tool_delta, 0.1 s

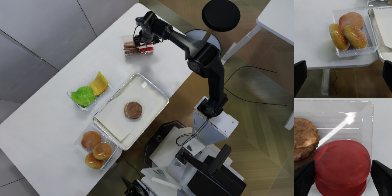R 0 671 481, -5 96 27, 99 0 17, 75. L -120 591 -224, -60 61 52, 69 6 73, 100. Camera 759, 1 97 24, 100 -1 0

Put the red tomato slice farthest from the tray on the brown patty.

R514501447507509500495
